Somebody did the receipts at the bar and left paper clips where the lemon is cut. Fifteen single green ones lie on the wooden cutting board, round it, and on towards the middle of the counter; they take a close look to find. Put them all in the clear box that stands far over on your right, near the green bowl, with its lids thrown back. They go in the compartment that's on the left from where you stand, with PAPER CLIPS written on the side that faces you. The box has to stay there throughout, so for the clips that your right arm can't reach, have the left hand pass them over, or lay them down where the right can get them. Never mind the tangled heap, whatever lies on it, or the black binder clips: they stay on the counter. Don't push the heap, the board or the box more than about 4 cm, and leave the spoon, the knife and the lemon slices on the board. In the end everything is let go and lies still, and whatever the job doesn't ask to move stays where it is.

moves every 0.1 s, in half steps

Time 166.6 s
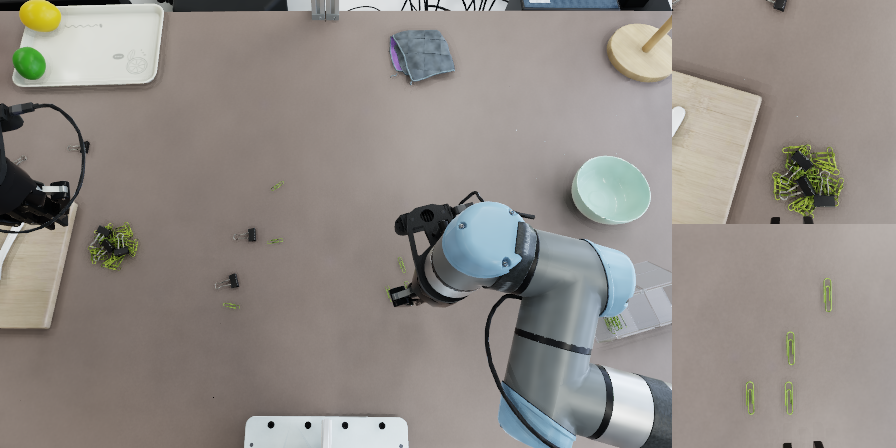C570 R537684282500600500597500526018 L390663308500600500596500526018

R486514501
R494508500
R498504500
hold
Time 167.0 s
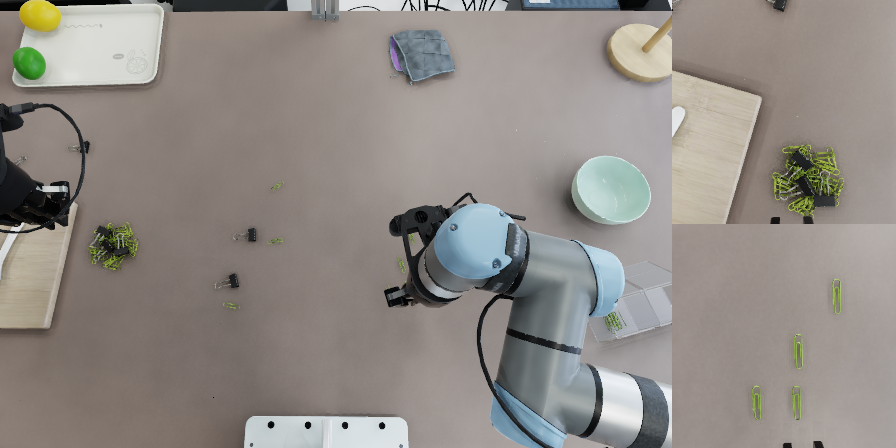C570 R536685282500600500597500526018 L390663308500600500596500526018

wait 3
R498514508
R497526516
R493542524
R493550530
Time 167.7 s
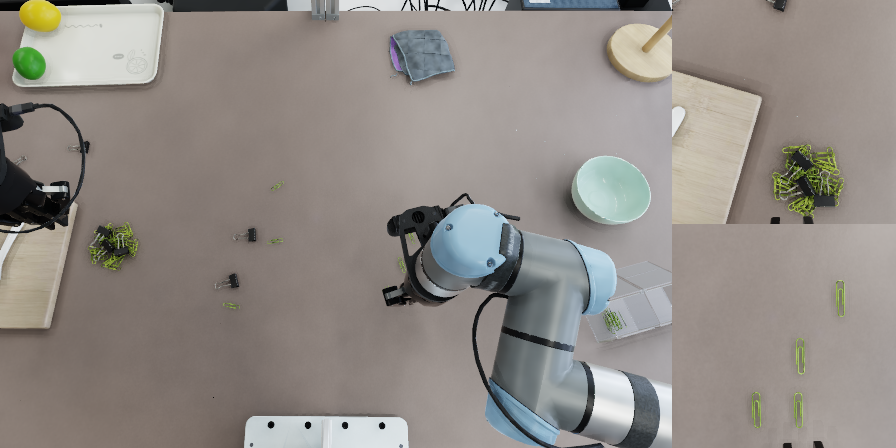C570 R535688284501600500597500526018 L390663308500600500596500526018

R493548528
R495544522
R497534516
R498526510
